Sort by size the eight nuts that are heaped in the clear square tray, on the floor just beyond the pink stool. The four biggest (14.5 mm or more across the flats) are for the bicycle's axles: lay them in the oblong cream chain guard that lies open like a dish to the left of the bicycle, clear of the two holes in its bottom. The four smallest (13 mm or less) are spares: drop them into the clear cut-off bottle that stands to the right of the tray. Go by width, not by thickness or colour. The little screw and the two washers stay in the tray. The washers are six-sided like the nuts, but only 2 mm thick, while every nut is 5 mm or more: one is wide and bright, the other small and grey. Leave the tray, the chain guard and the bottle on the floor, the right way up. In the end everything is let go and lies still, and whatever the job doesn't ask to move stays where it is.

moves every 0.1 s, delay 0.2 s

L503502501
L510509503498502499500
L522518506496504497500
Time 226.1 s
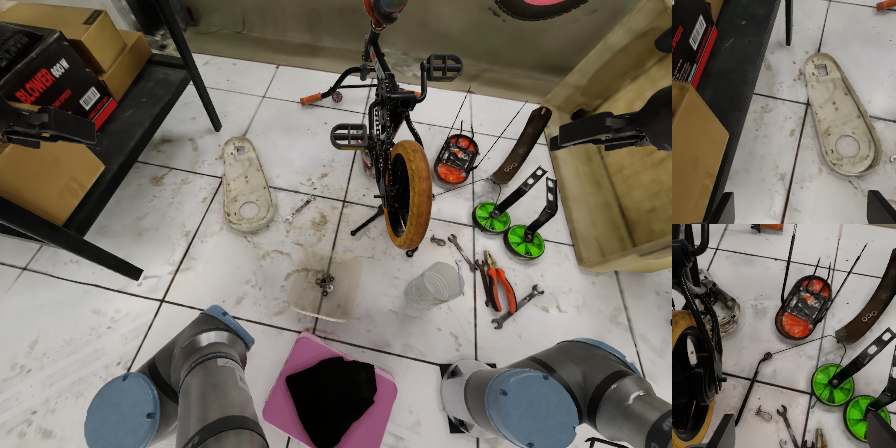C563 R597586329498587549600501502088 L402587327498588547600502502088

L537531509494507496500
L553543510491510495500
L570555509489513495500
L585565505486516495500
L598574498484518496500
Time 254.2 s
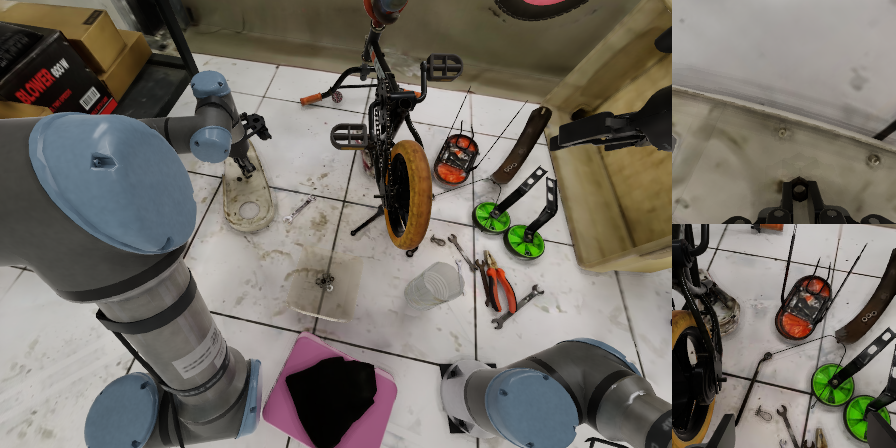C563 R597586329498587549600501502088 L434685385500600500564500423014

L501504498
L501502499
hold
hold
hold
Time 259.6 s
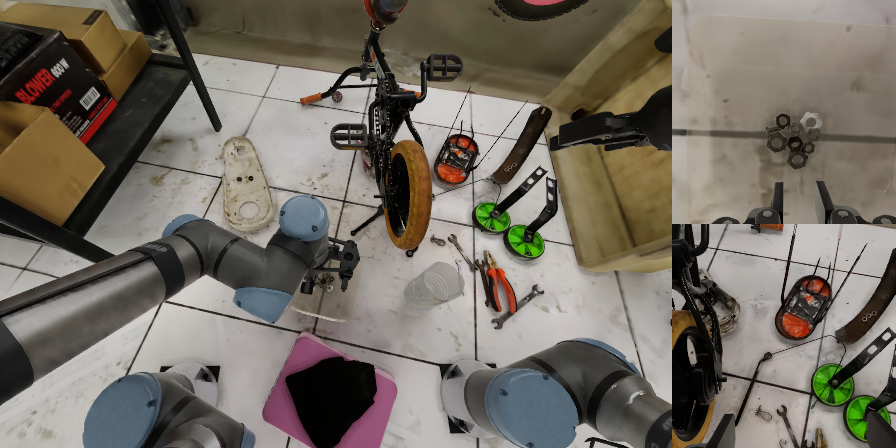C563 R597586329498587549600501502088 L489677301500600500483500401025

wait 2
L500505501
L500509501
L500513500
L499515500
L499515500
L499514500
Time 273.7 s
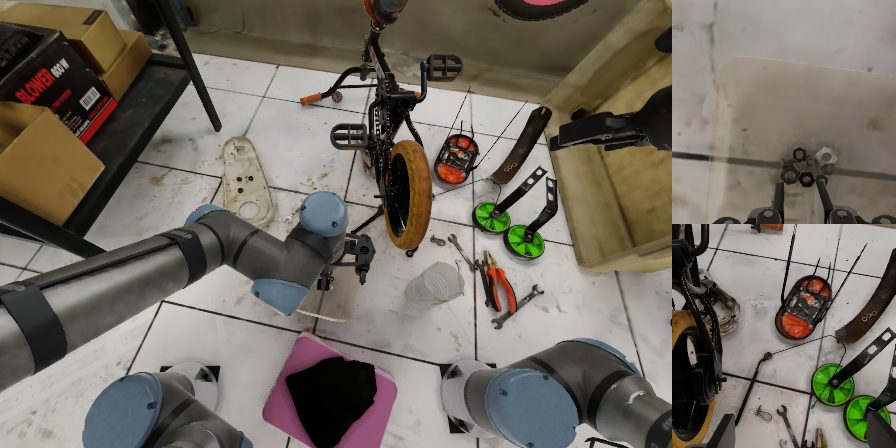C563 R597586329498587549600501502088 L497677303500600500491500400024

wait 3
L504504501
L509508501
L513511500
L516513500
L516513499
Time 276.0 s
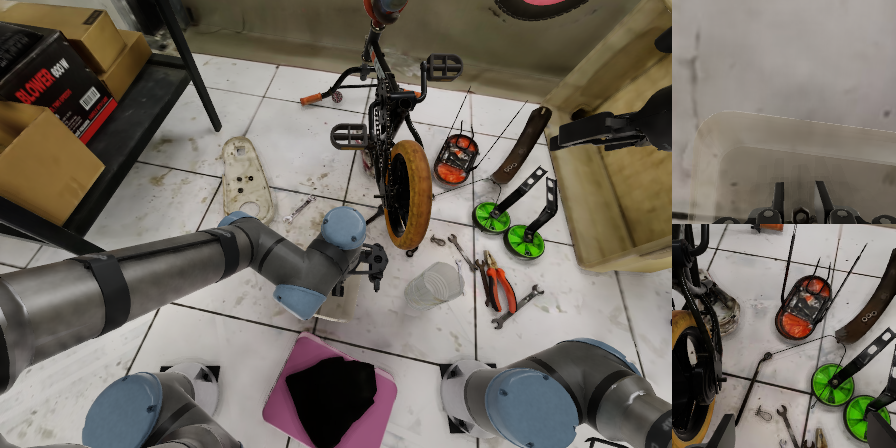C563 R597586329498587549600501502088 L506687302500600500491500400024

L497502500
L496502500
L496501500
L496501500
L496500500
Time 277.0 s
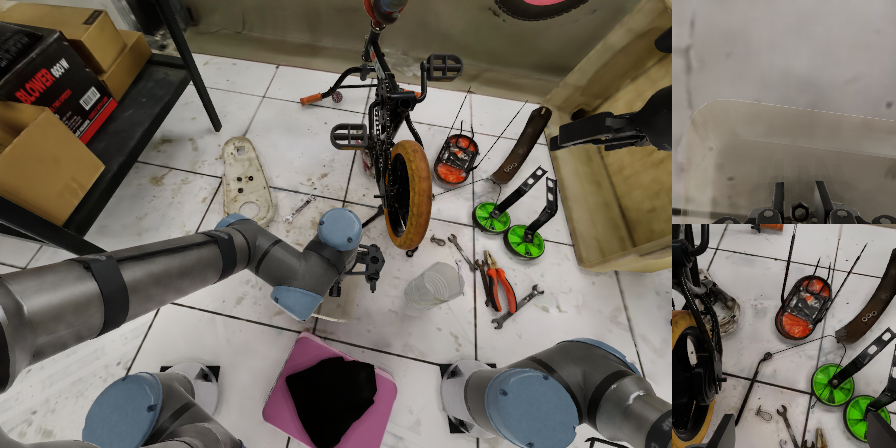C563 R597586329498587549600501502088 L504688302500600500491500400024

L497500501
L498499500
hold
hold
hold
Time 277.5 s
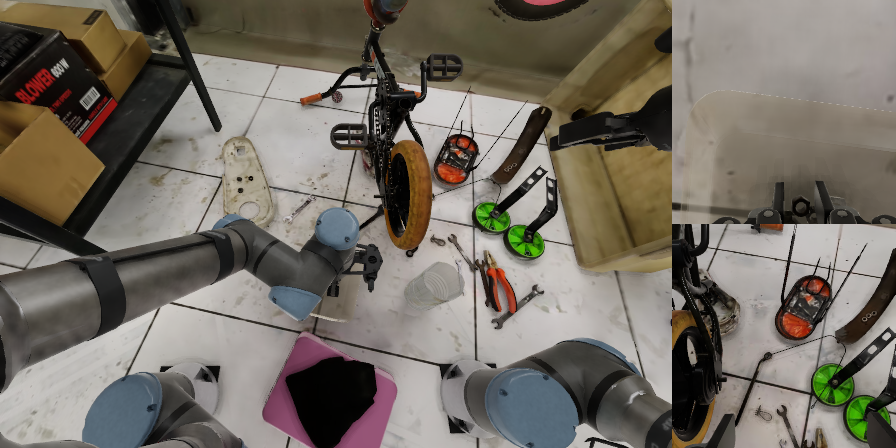C563 R597586329498587549600501502088 L503688303500600500491500400024

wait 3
L500501500499500500476
L500500500499500500476
L500500500500500500476
hold
L501500501500500500487
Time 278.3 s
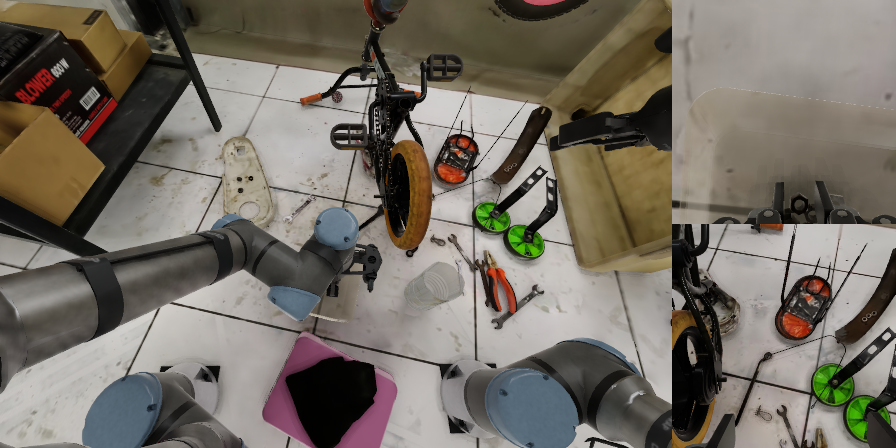C563 R597586329498587549600501502088 L502688302500600500491500400019

L500500501500500500490
L500500501500500500490
L500500500500500500490
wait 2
L501495501
L502481504
L504461507
L505438508
L504418507
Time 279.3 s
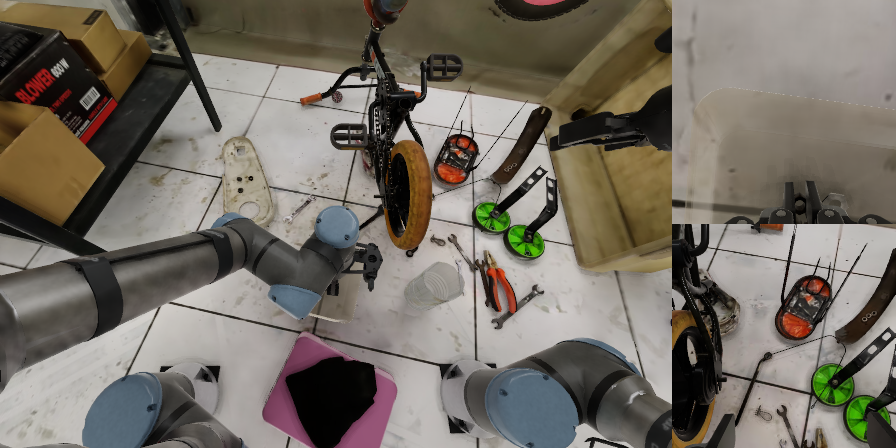C563 R597586329498587549600501502088 L503686303500600500491500400011

L501404502
L498399497
L495406493
L495425491
L496449492
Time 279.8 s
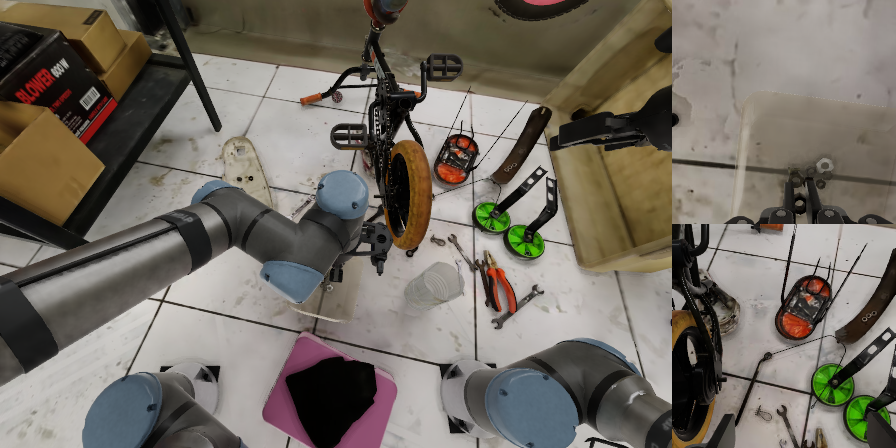C563 R597586329498587549600501502088 L504660304500600500491500400011

L497469495
L498484497
L499492498
L499496499
L500498499
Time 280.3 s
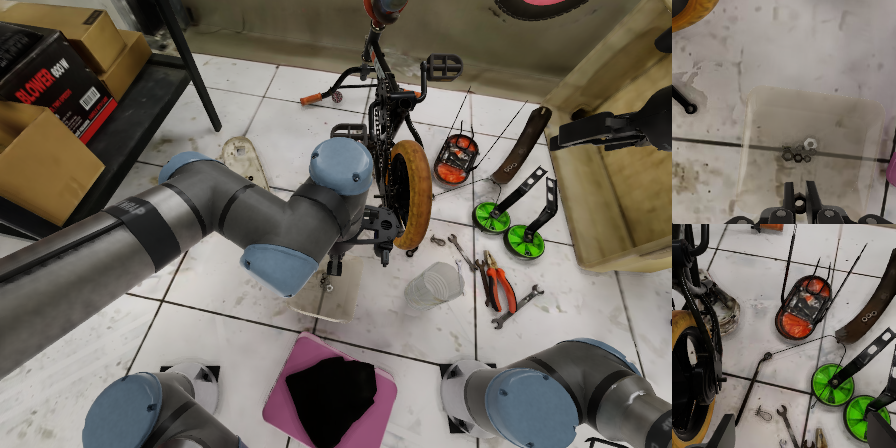C563 R597586329498587549600501502088 L503648303500600500491500400011

hold
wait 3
L508498501
L528492503
L558484504
L592478501
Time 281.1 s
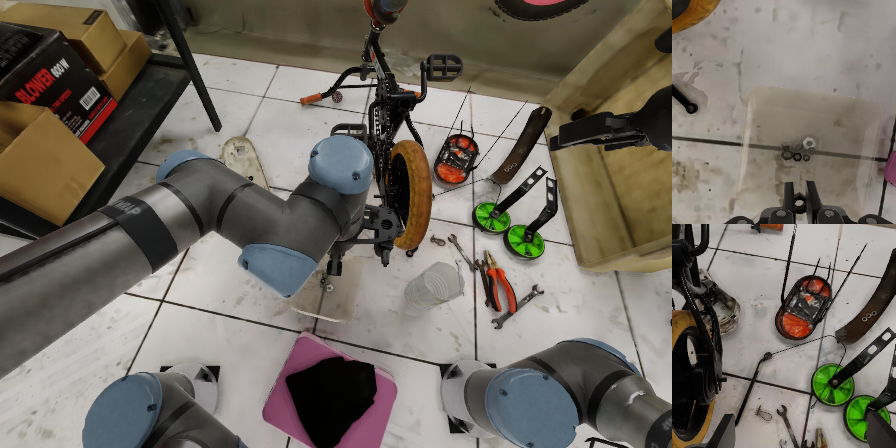C563 R597586329498587549600501502088 L504647303500600500491500400011

L622476494
L602481492
L614485481
L616489471
L614493464
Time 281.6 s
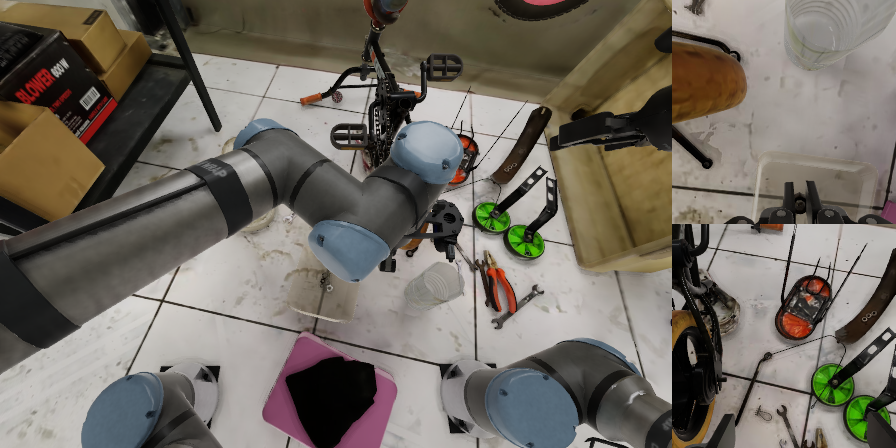C563 R597586329498587549600501502088 L532640302500600500491500400011

L596496465
L567499473
L540500482
L521501490
L510501495
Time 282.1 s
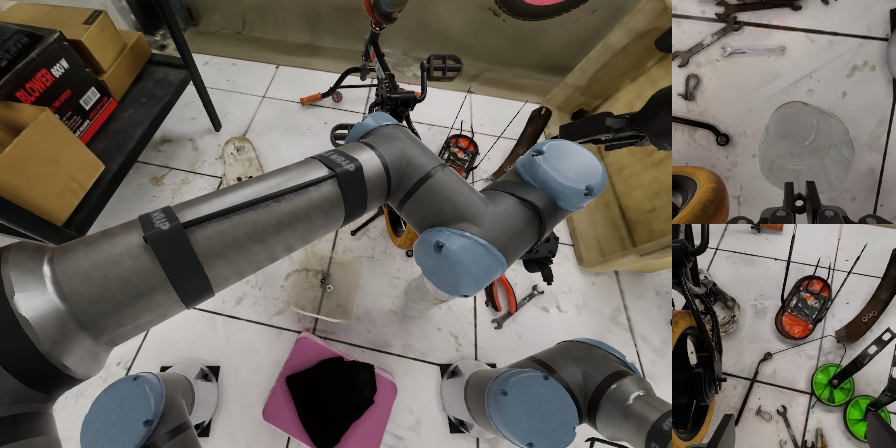C563 R597586329498587549600501502088 L560638292500600500491500400011

L505501498
L502502499
hold
hold
hold
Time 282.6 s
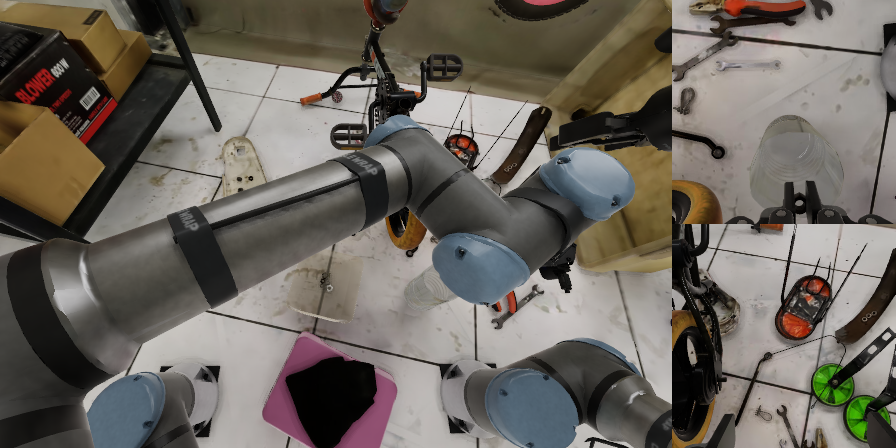C563 R597586329498587549600501502088 L563638291500600500491500400011

hold
hold
L499500501500500500514
L499500501500500500508
L499499500500500500508
L500499501500500500508
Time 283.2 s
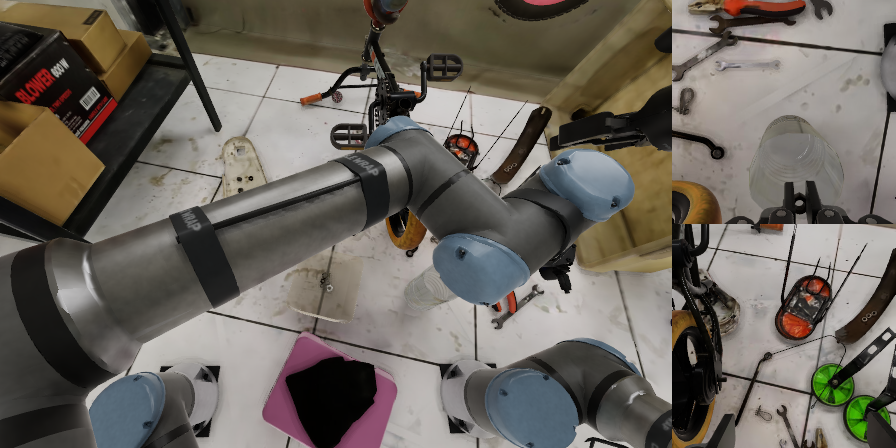C563 R597586329498587549600501502088 L563638291500600500491500400011

L500499500500500500505
hold
hold
hold
hold
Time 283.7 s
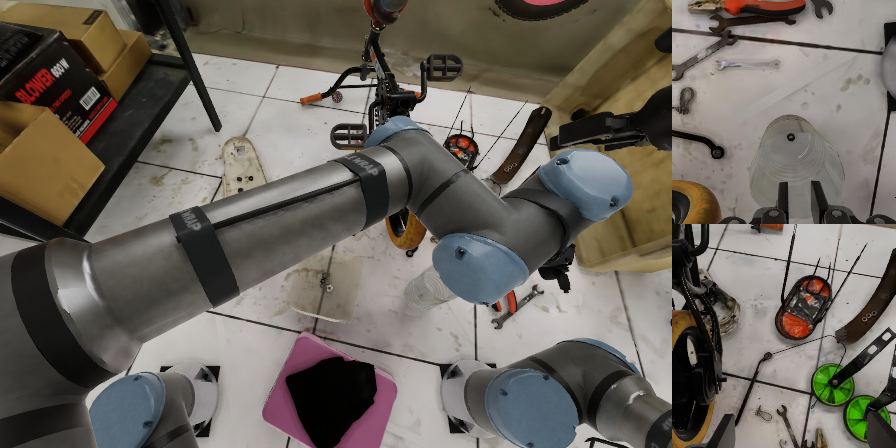C563 R597586329498587549600501502088 L562638291500600500491500400019

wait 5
L494501503500499500500
L478503509500496500500
L454506518500490500500
L425511526500484500500
L399517529500478500500
L378524526500474500500
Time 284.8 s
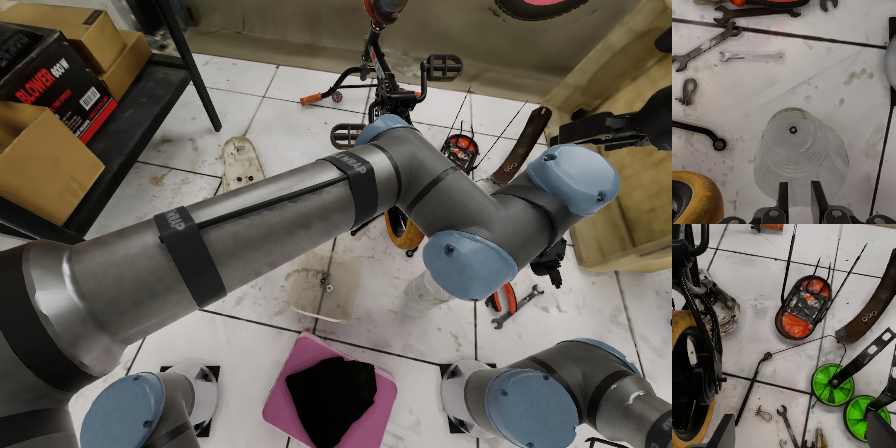C563 R597586329498587549600501502088 L556639294500600500495500400019

L401521518500479500500
L394527510500477500500
L392532501500476500500
L387538494500474500500
L391541487500474500500
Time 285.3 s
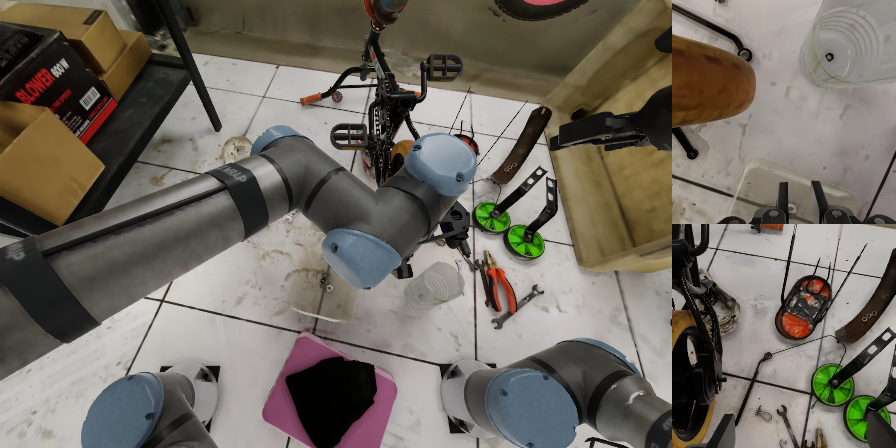C563 R597586329498587549600501502088 L524645301500600500519500402019

L405540483500477500500
L429533483500482500500
L454523487500488500500
L473514492500493500500
L486508496500496501500
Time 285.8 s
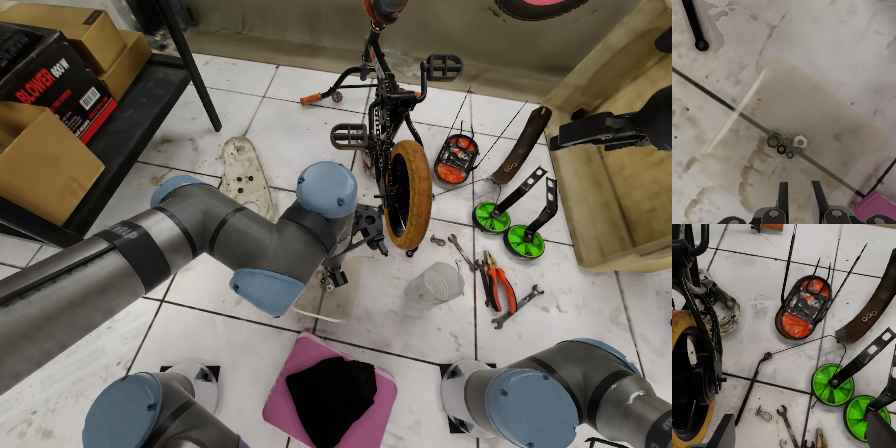C563 R597586329498587549600501502088 L496655298500600500542500409019

L493504498
L496503499
L498502499
L499502499
hold
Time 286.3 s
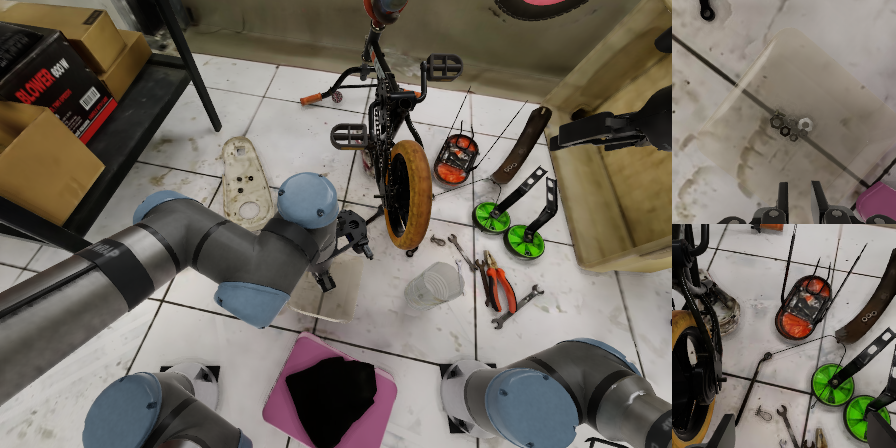C563 R597586329498587549600501502088 L492657297499600500545500410019

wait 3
L500508501
L499529503
L497556502
L494577499
L491585495
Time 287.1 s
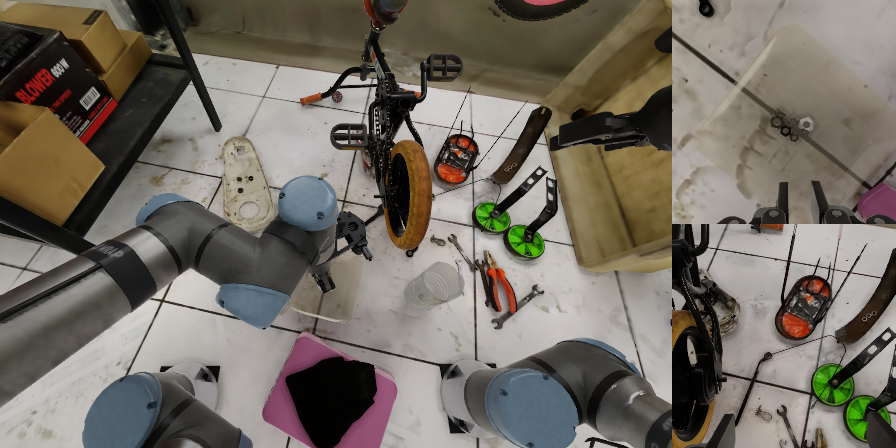C563 R597586329498587549600501502088 L492661297499600500545501411019

L490574492
L492552493
L494532494
L497517497
L498508498
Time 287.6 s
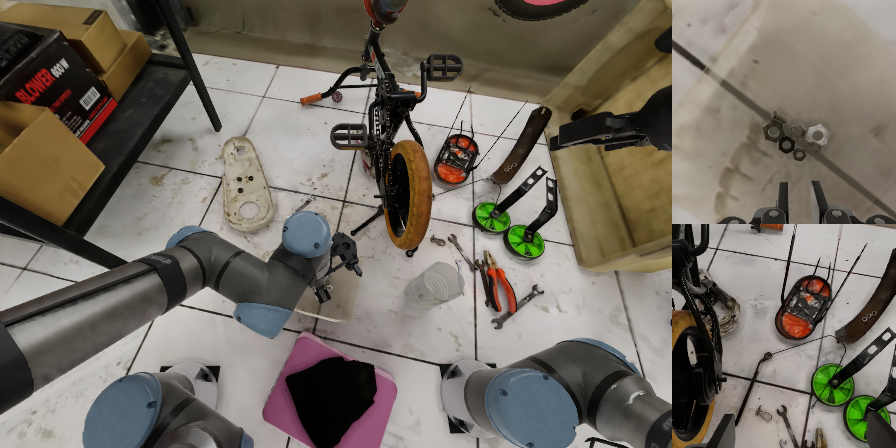C563 R597586329498587549600501502088 L490682296499600500545501411019

L499504499
hold
hold
hold
hold
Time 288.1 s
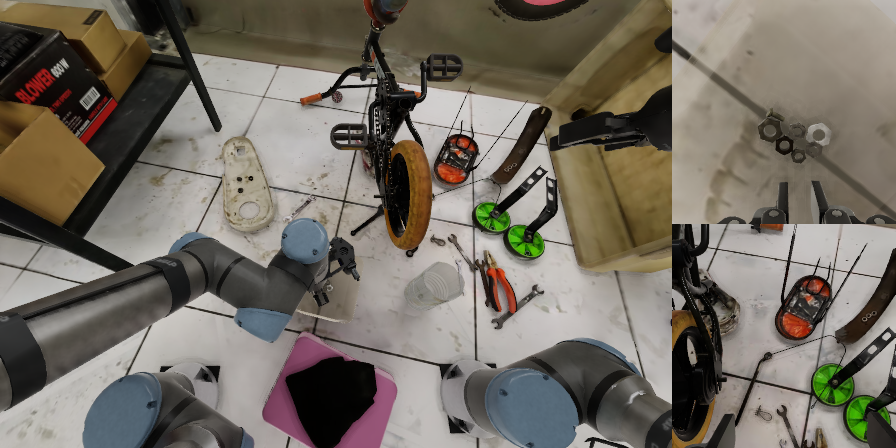C563 R597586329498587549600501502088 L489685296499600500545501411019

hold
L502500501
L504502502
L504504502
L504506502
L503507501
L502507501
L501507500
L501506500
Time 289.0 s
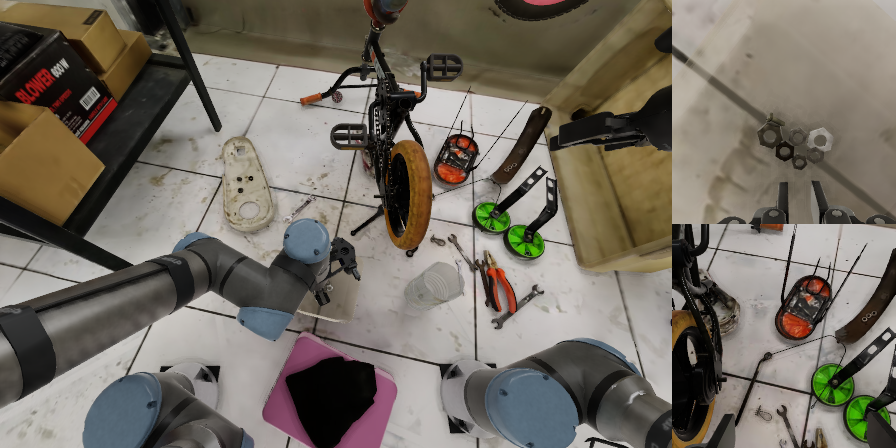C563 R597586329498587549600501502088 L490686296499600500545501411019

L501505500
L502504500
L503503501
L503502501
L504501501
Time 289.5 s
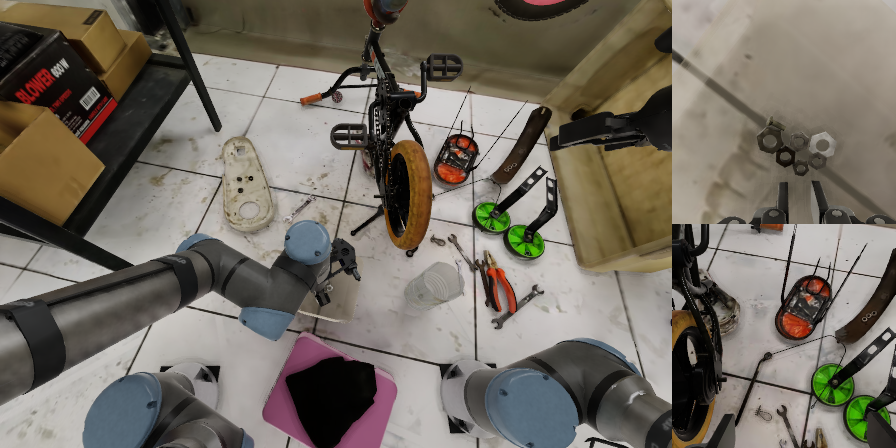C563 R597586329498587549600501502088 L490688296499600500545500411019

L504500502
L505500502
L505500503
L505500503
L505499503
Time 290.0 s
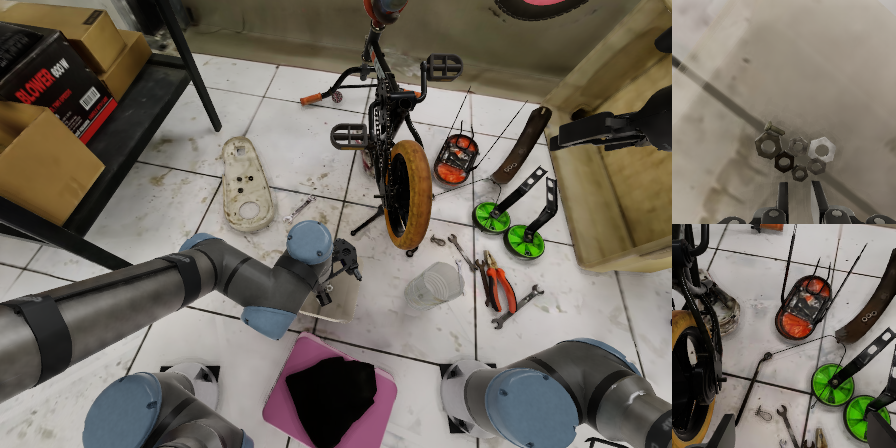C563 R597586329498587549600501502088 L491688296499600500545500411019

L505499502
L505499502
L504500502
L503500501
L502500501
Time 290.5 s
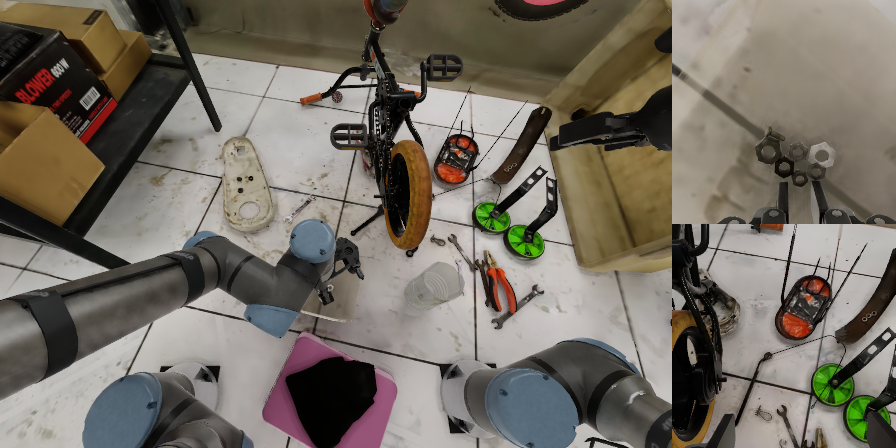C563 R597586329498587549600501502088 L492688297499600500545500411019

L502499501
hold
hold
hold
hold
hold
